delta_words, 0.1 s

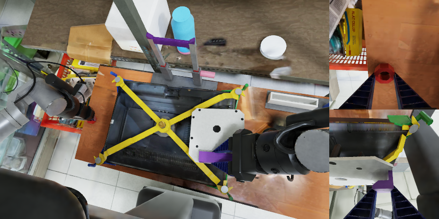R 14 633 26, -62 79 -2, -9 -10 -99, 28. L -486 839 200, 0 100 0, 99 0 -14, 38. Camera 854, -19 95 25, 98 20 0

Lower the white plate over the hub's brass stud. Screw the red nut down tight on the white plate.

R left 36 up 5 away 6 ccw 1 tipleft 1 close 28 L right 0 close 38
